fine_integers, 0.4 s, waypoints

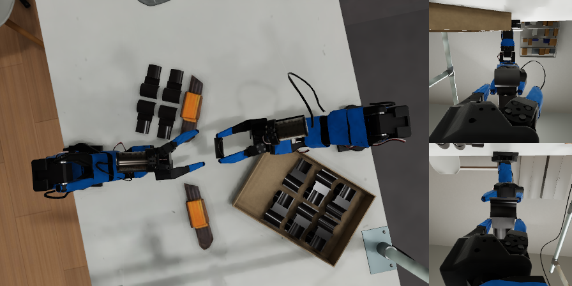R 5 -10 149, 4 100 -1, -100 4 -1, 40. L -8 41 121, -6 -100 -1, 100 -6 1, 57. Camera 1 4 710, 2 0 -100, -14 -99 -1
453,-953,14870,-11884,12258,11670,3998,-812,4142,12102,12615,11769,-12426,5687

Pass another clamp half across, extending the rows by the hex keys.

454,-990,14984,-11854,12230,11689,1787,-879,1366,11934,12435,11600,-12542,5809
